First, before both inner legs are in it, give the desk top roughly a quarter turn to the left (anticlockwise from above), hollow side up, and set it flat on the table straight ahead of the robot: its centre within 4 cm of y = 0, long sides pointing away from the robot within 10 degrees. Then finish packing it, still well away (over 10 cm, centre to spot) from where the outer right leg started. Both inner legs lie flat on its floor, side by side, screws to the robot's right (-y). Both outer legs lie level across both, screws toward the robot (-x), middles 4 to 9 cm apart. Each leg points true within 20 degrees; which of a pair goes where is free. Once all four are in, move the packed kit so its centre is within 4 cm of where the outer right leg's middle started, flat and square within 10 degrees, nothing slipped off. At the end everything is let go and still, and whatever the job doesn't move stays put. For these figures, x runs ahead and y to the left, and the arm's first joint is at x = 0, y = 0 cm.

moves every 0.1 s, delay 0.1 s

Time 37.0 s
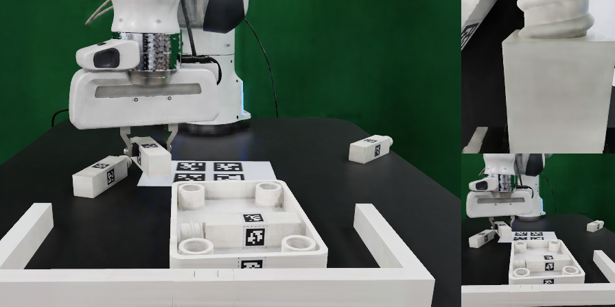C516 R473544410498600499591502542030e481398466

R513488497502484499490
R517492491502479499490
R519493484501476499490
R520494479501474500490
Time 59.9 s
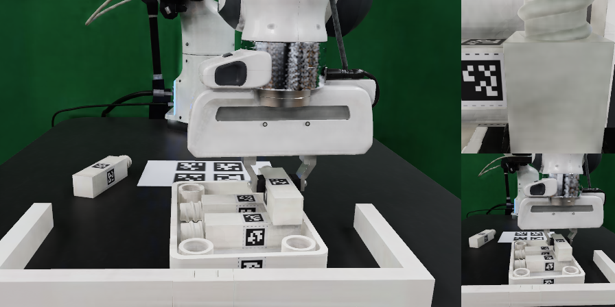C516 R514546376500600500599500510030e500409451

hold
hold
hold
hold
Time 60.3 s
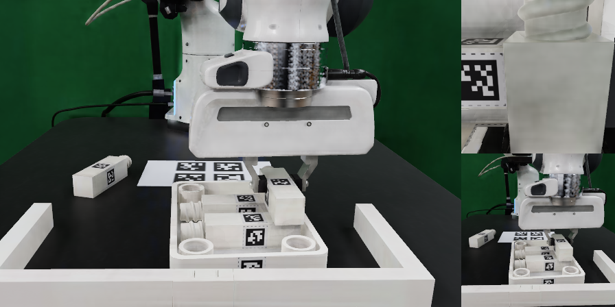C516 R514546376500600500599500511030e500409451

R500500501500501501514
R500500501500500501510
R500500501500500500506
hold
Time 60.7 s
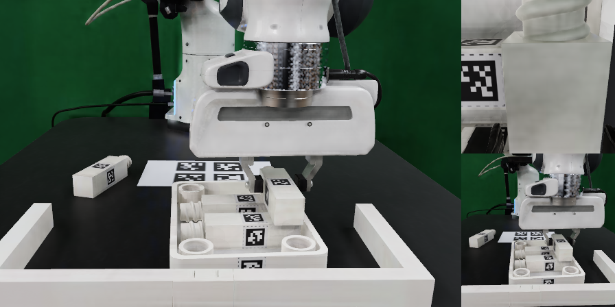C516 R514546376500600500600500510039e500409451

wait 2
R498482504
R497465507
R495461509
R493461513
R489469517501501501517
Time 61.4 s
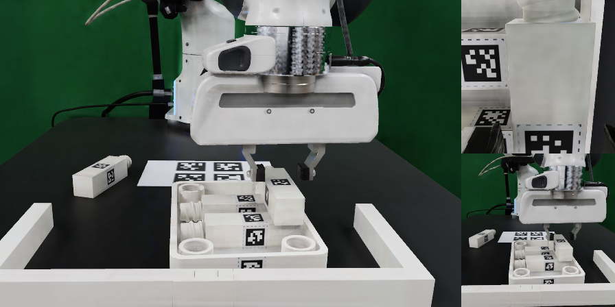C516 R515542375500600499600500510039e500407453

R485478520502502501517
R474486525502504500508
R465491530502506500500
R466492529502506500500
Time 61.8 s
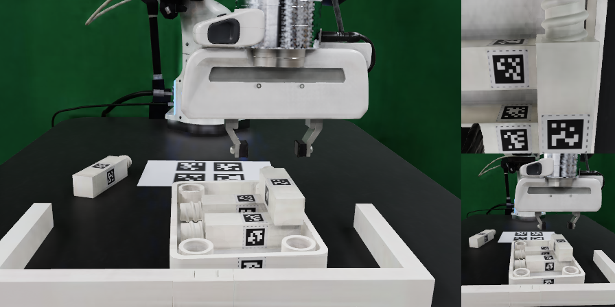C516 R511536379499600500600501508055e498403459

R463492530501506499500
R462491531499507499500
R459491532499507499500
R469491527499505498500
